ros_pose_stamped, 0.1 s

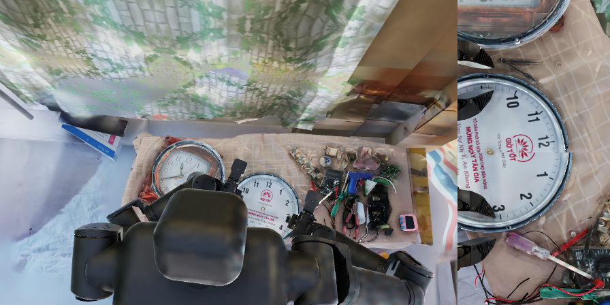R 195 -307 46, 19 -7 -98, -36 -93 0, 30. L 291 -53 48, 19 -8 -98, -35 -94 1, 34. Camera 2 -45 1420, 32 1 -95, 6 -100 1
right_pose: {position: {x: 0.1950, y: -0.3073, z: 0.0462}, orientation: {x: 0.978, y: -0.182, z: 0.102, w: 0.017}}
right_gripper: {position: 0.0297}
left_pose: {position: {x: 0.2909, y: -0.0530, z: 0.0476}, orientation: {x: 0.979, y: -0.176, z: 0.103, w: 0.023}}
left_gripper: {position: 0.0338}

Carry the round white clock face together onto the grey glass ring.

right_pose: {position: {x: 0.1949, y: -0.3064, z: 0.0403}, orientation: {x: 0.978, y: -0.181, z: 0.102, w: 0.017}}
right_gripper: {position: 0.0267}
left_pose: {position: {x: 0.2923, y: -0.0514, z: 0.0418}, orientation: {x: 0.978, y: -0.179, z: 0.104, w: 0.019}}
left_gripper: {position: 0.0283}
